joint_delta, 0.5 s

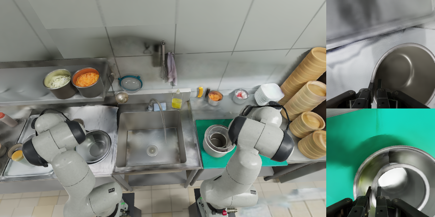R joints -8 16 -33 -131 10 144 -33, 403 -666 414, -1 -5 -100, -25 -97 5, 11. L joints 20 27 17 -120 -45 149 -2, 506 660 371, 29 -8 -95, 92 -25 30, 8. Camera -100 -7 1540, 56 -3 -83, -6 -100 -1

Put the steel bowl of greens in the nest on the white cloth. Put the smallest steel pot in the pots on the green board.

R547280500490327315718490 L497500503498506499494492
